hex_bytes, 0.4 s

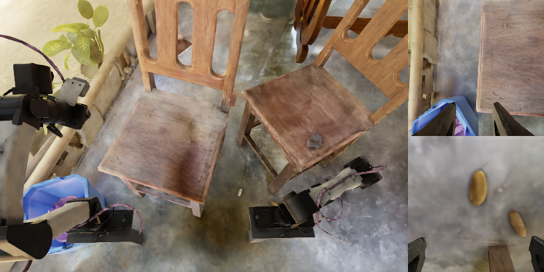R 501 1243 264, -1 100 3, -92 0 -40, 89. L -364 587 393, 4 85 53, 95 12 -27, 31. Camera 1367, 0 88 47, 100 0 0

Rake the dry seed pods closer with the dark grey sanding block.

8057FE8C181881180E010800800800800800800AA7
